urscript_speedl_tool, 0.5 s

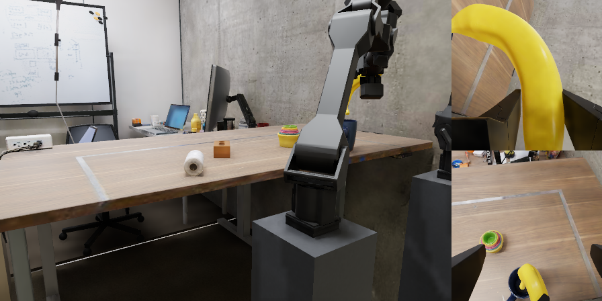R 424 -176 1078, -29 65 70, 92 -1 39, 86. L 451 -22 1051, 20 35 91, 8 -94 34, 27. Camera 226, 0 20 98, 100 0 0

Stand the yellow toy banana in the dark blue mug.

speedl(in_tool([0.000, 0.000, 0.000, 0.00, 0.00, 0.00]), a=5) # right
rq_move(0) # right
speedl(in_tool([0.026, -0.141, 0.056, -0.03, 0.11, -0.24]), a=5) # left
rq_move(255) # left
